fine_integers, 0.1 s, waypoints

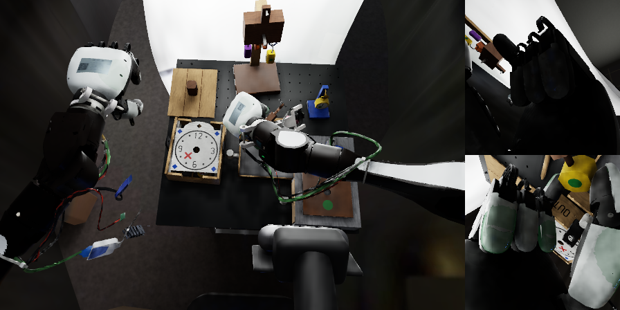R 458 40 65, -4 0 -100, -75 -66 3, 30, tips 40 99 69, 43 46 77, 23 76 1, 39 72 -12, 53 71 -25. L 444 293 248, 36 -55 -75, 92 10 37, 28, tips 33 -100 75, 36 -49 83, 15 -76 10, 30 -76 -4, 44 -76 -15. Camera 114 81 784, 36 2 -93, 6 -100 0
45791,3960,6473,28484,-12807,-562,3037,4008,9930,6866,4333,4643,7692,2307,7575,53,3881,7222,-1172,5292,7099,-2543,44444,29313,24789,17357,16990,-1745,2820,3331,-9951,7547,3609,-4873,8280,1482,-7642,990,3048,-7620,-381,4391,-7636,-1475

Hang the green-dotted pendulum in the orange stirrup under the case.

51803,4288,7373,30736,-4747,5081,0,4009,9940,6867,4333,4629,7696,2306,7575,52,3878,7221,-1175,5333,7114,-2489,44370,29497,24698,17330,17091,-1771,3332,3336,-9881,7532,3609,-4887,8276,1482,-7642,990,3047,-7620,-382,4391,-7635,-1476
